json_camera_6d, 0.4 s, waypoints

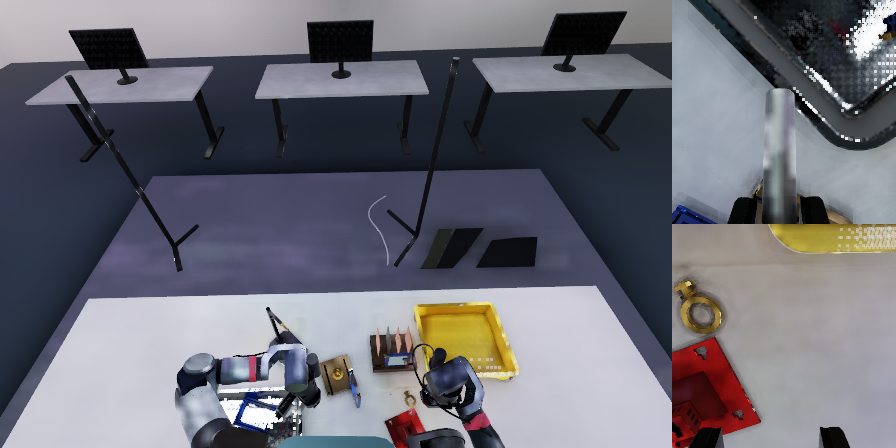R 342 596 1086, 8 70 71, 100 -7 -5, 45. L -100 595 1117, 7 73 68, -73 -42 53, 17. Camera 1337, -3 -69 -73
{"right": {"position": [0.342, 0.596, 1.086], "rotation": [-0.015, -0.711, 0.703, 0.997, -0.066, -0.046], "gripper": 0.045}, "left": {"position": [-0.100, 0.595, 1.117], "rotation": [-0.678, 0.538, -0.501, -0.731, -0.424, 0.534], "gripper": 0.017}}

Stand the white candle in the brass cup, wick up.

{"right": {"position": [0.342, 0.596, 1.086], "rotation": [-0.015, -0.711, 0.703, 0.997, -0.066, -0.046], "gripper": 0.045}, "left": {"position": [-0.079, 0.567, 1.106], "rotation": [-0.666, 0.660, -0.347, -0.716, -0.436, 0.545], "gripper": 0.000}}
